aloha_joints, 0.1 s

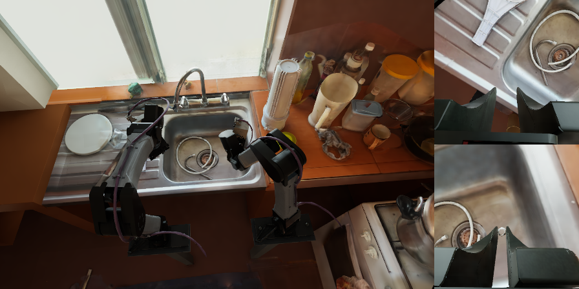R joints 30 110 41 30 35 32, 394 -92 167, 84 -16 -51, -26 -96 -12, 12. L joints -6 80 64 -53 -18 -37, 290 228 303, 37 27 -89, 57 -82 -1, 30. Camera -162 12 1085, 52 -2 -86, -8 -100 -2
[-0.109, 1.399, 1.123, -0.928, -0.310, -0.654, 0.35, 0.532, 1.918, 0.710, 0.531, 0.605, 0.563, 0.14]

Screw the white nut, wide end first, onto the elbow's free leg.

[-0.109, 1.399, 1.123, -0.928, -0.310, -0.654, 0.36, 0.520, 1.590, 0.532, 0.513, 0.516, 0.488, 0.00]
